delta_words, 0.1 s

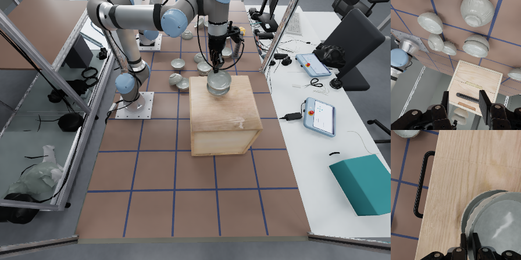R 107 562 642, 7 99 -11, 28 -13 -95, 11. L 121 690 1472, -24 46 -86, 93 37 -6, 40. Camera 997, 1 88 48, 100 -2 0

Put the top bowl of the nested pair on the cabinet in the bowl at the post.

R left 3 up 29 away 57 tipaway 1 ccw 5 close 10 L right 0 tipaway 0 open 1
